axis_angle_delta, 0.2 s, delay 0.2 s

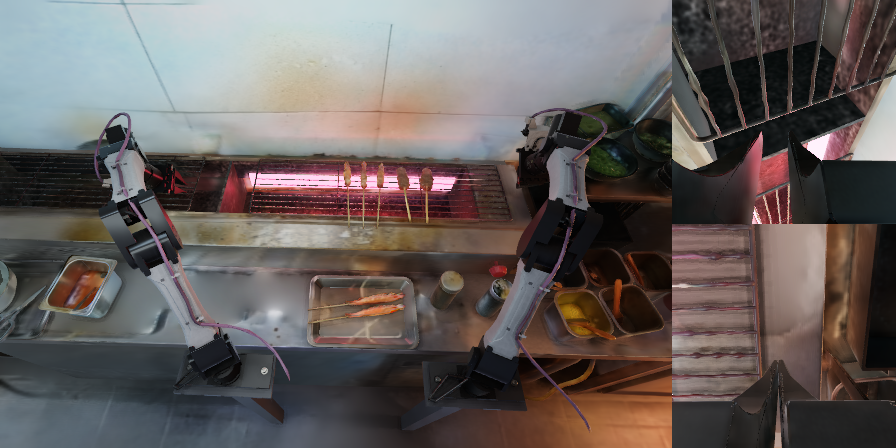R 509 -461 287, 54 -2 -84, 0 -100 2, 0. L 460 498 270, 42 -1 -91, 91 1 42, 19. Camera -176 30 1063, 56 2 -83, 4 -100 0

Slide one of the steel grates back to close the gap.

right position: 0.2 -0.2 -0.4; rotation: 0.24 0.32 0.92 0.5
left position: 0.6 0.5 0.1; rotation: 0.88 0.28 0.38 1.6; gripper: 1.9
